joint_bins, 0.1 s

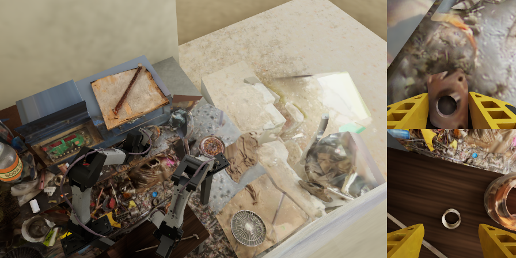R joints 124 121 71 -46 25 104, -131 7 7, 40 15 -91, 36 -93 0, 58. L joints -56 123 63 14 -3 9, 295 -103 20, 45 -54 -71, -85 -50 -16, 41. Camera -398 6 1256, 44 -26 -86, -50 -86 0

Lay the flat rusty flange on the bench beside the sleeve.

128 124 121 130 131 127 158 127 117 118 125 128 126 0
